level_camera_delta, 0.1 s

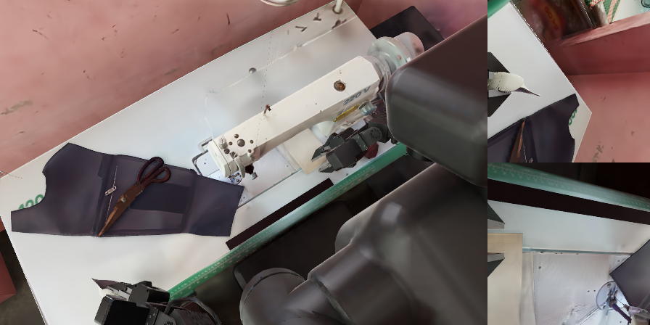R 204 894 276, -49 86 -12, -56 -21 80, 26. L -259 760 -42, -80 55 24, 29 0 96, 9. Camera 939, 0 96 29, 100 0 0

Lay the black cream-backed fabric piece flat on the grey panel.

R500500500500500500499 L460500463500466501491
